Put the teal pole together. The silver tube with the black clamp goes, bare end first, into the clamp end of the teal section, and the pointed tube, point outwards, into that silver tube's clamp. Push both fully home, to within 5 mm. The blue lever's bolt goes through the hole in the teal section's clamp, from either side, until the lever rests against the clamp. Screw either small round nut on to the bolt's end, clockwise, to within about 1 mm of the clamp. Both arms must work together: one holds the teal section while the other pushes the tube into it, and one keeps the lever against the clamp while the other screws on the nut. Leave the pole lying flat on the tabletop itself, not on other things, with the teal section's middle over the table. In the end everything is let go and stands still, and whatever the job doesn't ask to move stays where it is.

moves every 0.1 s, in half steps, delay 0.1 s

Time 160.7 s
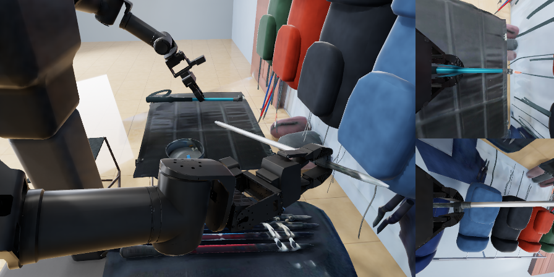C534 R562579349588500547486404524029e431548297 L495639546552584489494491401017e399532535

L486476436491536496490
L487474434489536495490
L487476439489534495490
L487480439489534495490
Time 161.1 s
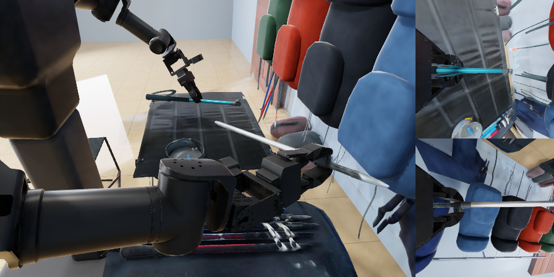C534 R562579349588500547486404524029e431548297 L491634532549581469467485407017e396529537

L486484436490536493490
L487486439490536493490
L485492438489534495490
L488496437489534495490
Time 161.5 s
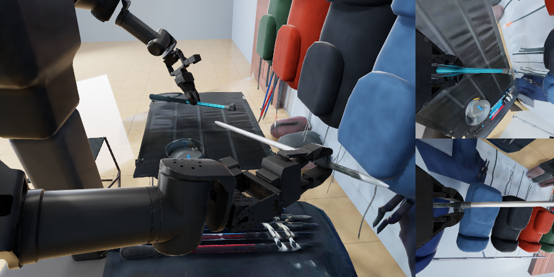C534 R562579349588500547486404524029e431548297 L487632519542577451444480420017e396529537

L489496435489536495490
L490496438489534495490
L499494464494518495490e502522492
L498496471495516496490e502522492
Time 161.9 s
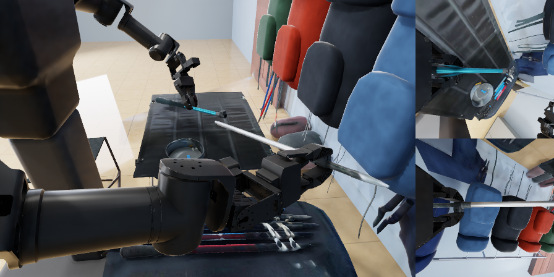C534 R562579349588500547486404524029e431548297 L484632507531572437427476436017e399533535

L494496462493522497490
L496494458493522497490
L503494479495512496490
L503494484497508496490
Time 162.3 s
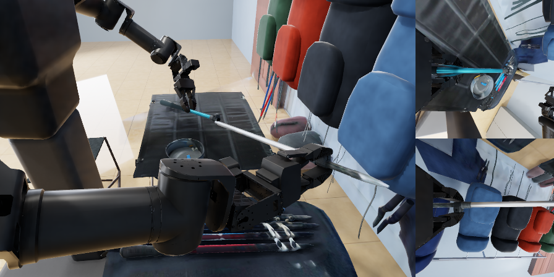C534 R562579349588500547486404524029e431548297 L482631500522568431418475449017e400537534

L499496479497510496490
L500494478495512496490
L501496483496510498490
L503496488498508499490
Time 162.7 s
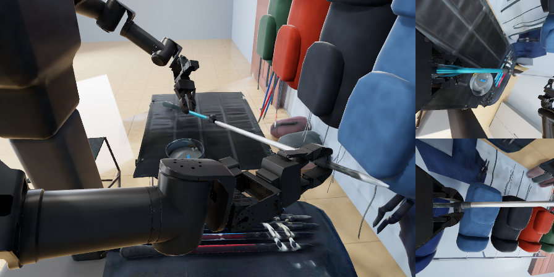C534 R562579349588500547486404524029e431548297 L481631496519567428415475454017e401539533

L504494491
L502496490497504496490
L502496487497508496490
L500498487498508499490
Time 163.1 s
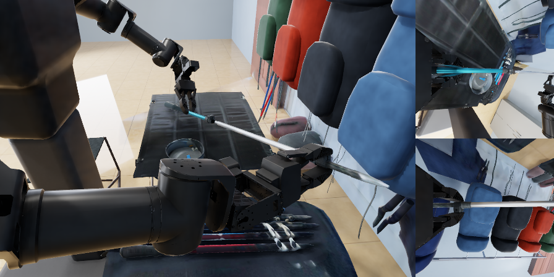C534 R562579349588500547486404524029e431548297 L480631494516566426412475459017e402540532

L504496491
L506494496
L505496498
L505496498
L505496498
L504496500
L503496499
L503496499
L503496499
L503498499
L503498499
L503496499
L503496499
L503498499
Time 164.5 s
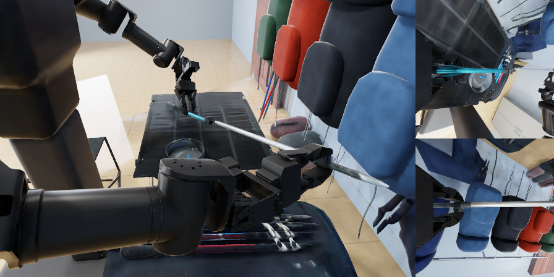C534 R562579349588500547486404524029e431548297 L480631493514565425411474461017e402540532

L504498502
L504498502
L504498502
L503496499
L503496499
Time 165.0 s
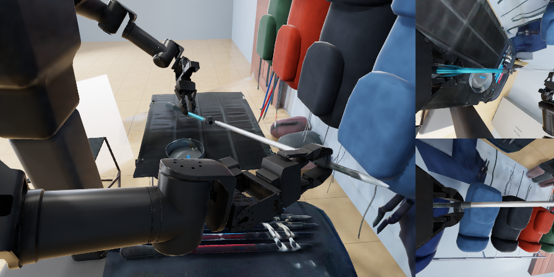C534 R562579349588500547486404524029e431548297 L480631493514565425411474461017e402540532

L503496499
L504498502
L504498502
L502498501
L503496499
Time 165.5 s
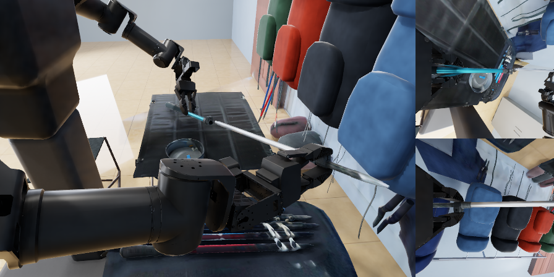C534 R562579349588500547486404524029e431548297 L480631493514565426411474461017e402540532

L503496499
L508494497
L513494495
L517492492
L518492495
L517492497
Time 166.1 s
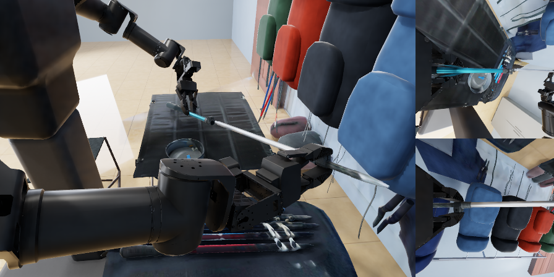C534 R562579349588500547486404524029e431548297 L482631492514565425411474461017e403541531

L515492496
L511494496
L507494499
L504496500
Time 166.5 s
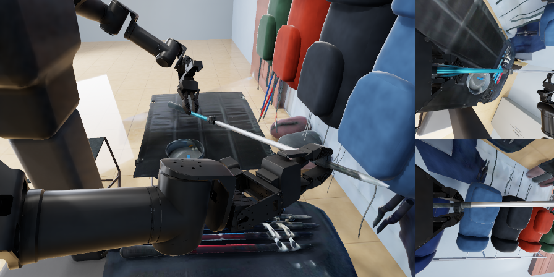C534 R562579349588500547486404524029e431548297 L484630491514565425411474461017e404541531

L504496500
L504496500
L504496500
L504496500
L503496499
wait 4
L504498495
L506496492
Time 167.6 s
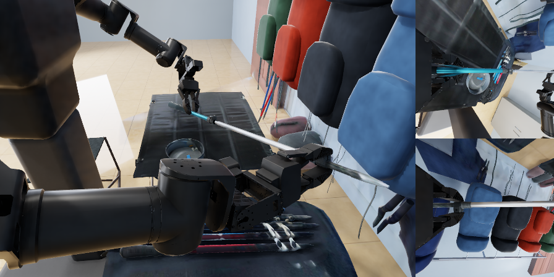C534 R562579349588500547486404524029e431548297 L484630491514565425411475461017e404541531

L507496490
L508496488
L508496488
L508494488
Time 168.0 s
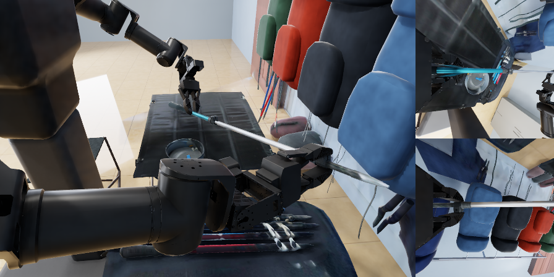C534 R562579349588500547486404524029e431548297 L485629490514565425411475461017e405541531

L508496488
L507496486
L506496487
L506494487
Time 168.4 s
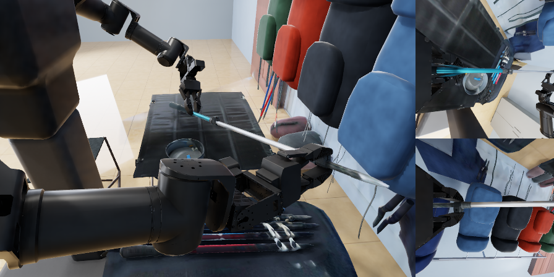C534 R562579349588500547486404524029e431548297 L486628487514565425411475461017e405541531

L509494486
L509494486
L508496488
L506496487
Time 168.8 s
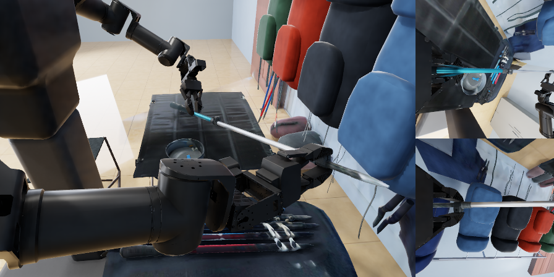C534 R562579349588500547486404524029e431548297 L487627485514565425411475461017e406541531

L506496487
L506496492
L504498495
hold
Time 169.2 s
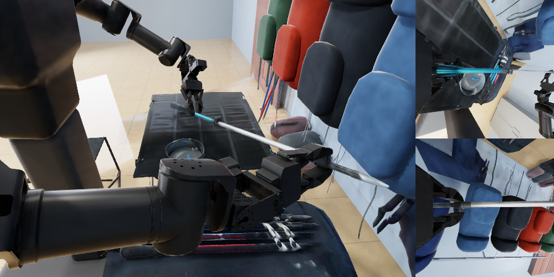C534 R562579349588500547486404524029e431548297 L488627484514565425411475461017e406541530

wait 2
R493502510
R488506521
R477516544
R468522562
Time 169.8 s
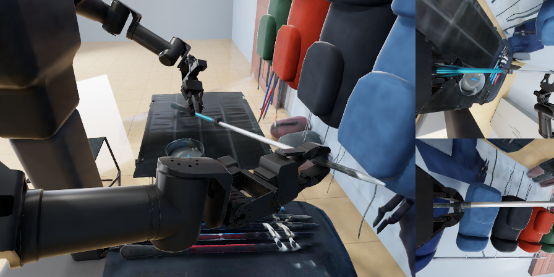C534 R561579351589499546486404525029e431549297 L488627484514565426411475461017e406541530

R473518552
R472518549
R470520554
R461526572
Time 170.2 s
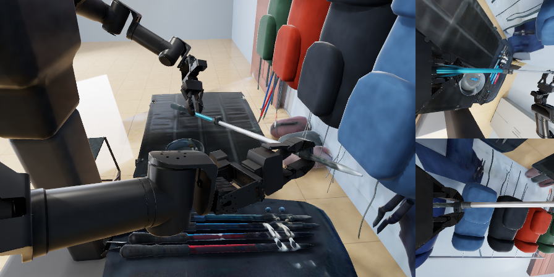C534 R556582360589499546486404525029e429552299 L488627484514565426411475461017e406541530

R460528574
R461526572
R460528574
R459528572
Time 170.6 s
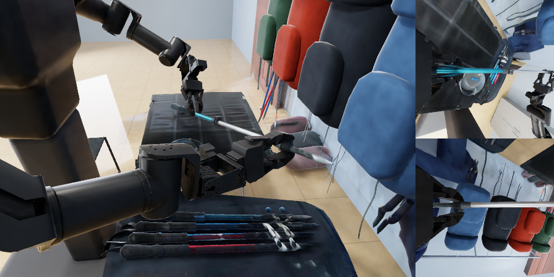C534 R551586371589499546486404525029e428557302 L488627484514565426411475461017e406541530

R459528573
R459528573
R459528573
R459528572
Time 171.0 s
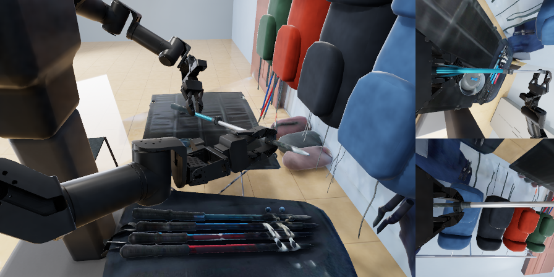C534 R544590386589499546486404525029e426563307 L488627483514565425411475461017e406541530

R459528572e484536539
R472518544e486524524
R475520539
R472520551
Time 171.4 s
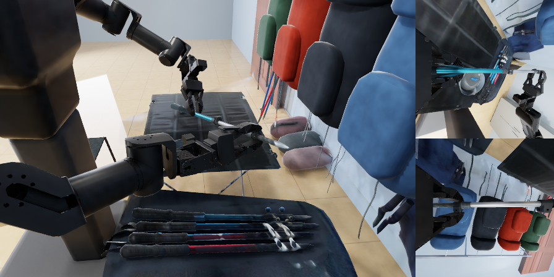C534 R538594397588499547486404525029e424569314 L488627483514565425411475461017e406541530

R462528571
R460528570
R461528568
R461528568
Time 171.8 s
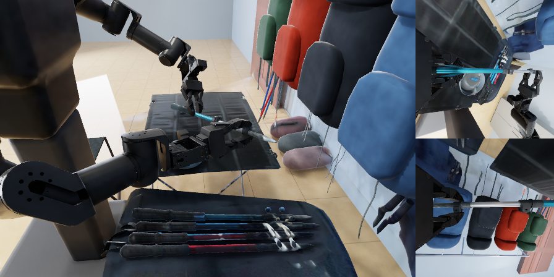C534 R532598409589499546486404525029e423573321 L488627483514565425411475461017e406541530

R461528568
R462528566
R464526563
R474520541
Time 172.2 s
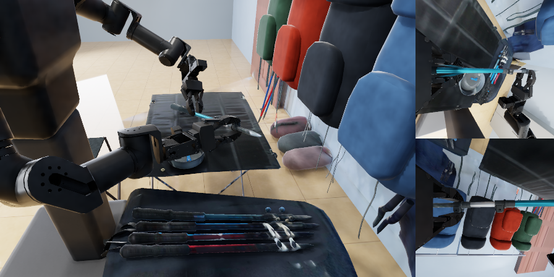C534 R526602421588499547486404524029e422577330 L488627483514565425411475461017e406541530

R478516532
R480514533
R477516534
R481514526
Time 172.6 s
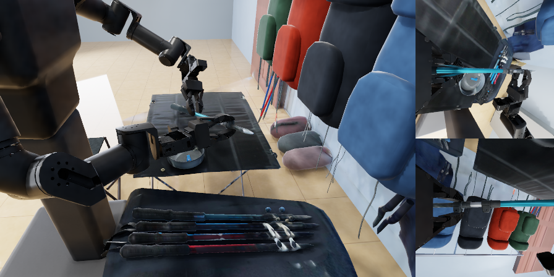C534 R522604428588499547486404524029e421579336 L488627483514565425411475461017e406541530

R485512522
R488510516
R489508515
R488508516
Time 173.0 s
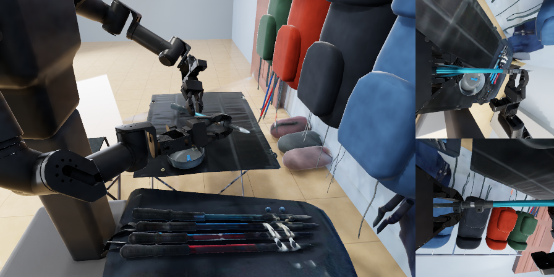C534 R520606431588499547486404524029e421579339 L488627483514565425411475461017e406541530

R487508518
R486508516
R490508513
R492506507
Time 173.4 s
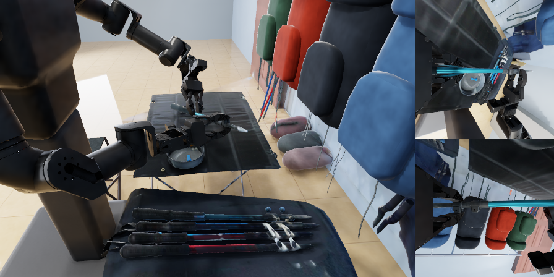C534 R519606433588499547486404524029e420580341 L488627483514565425411475461017e406541530

R493504506
R493504506
R493504506
R493504506
R493504506
R493504506
R494502504
R496502505493498497490 L502510496495500496490
R495502506489498495490 L505522494490500493490
R496506503493500497490 L503518493491500496518
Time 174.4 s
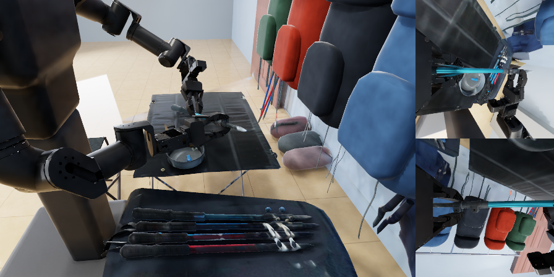C534 R519606434588499547485405526029e420580341 L488628484515564425411476462017e406542530

R496504503 L503506495496500498518
L501500498500500500515
R504498495 L496504503501498503507
R505498494 L497504505
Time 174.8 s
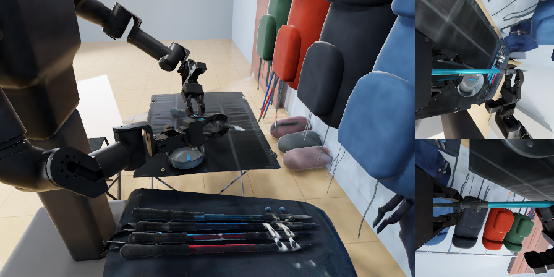C534 R518607435588500547484406529029e420580342 L489629482516561422410476463032e407545528

R505498494 L497504507
R504498495 L497506505
R504498495 L497506505
R504498495 L495494511
R504498495 L495484515
R504498495 L493472514506502501500
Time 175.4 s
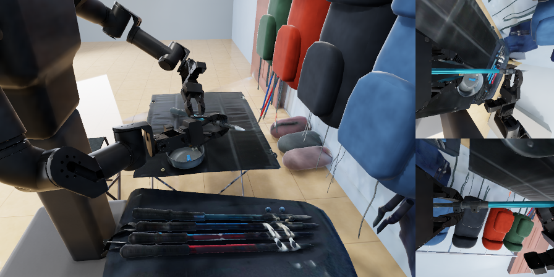C534 R518607435588499547484406529029e420580342 L489628483516561422411476462034e407543529

R504498497 L491464509509504500500
R510498489 L490462498516506499500
R518498482500498500490 L489466486521508501500
R532498464500494500490e526484464 L488472464527512499500
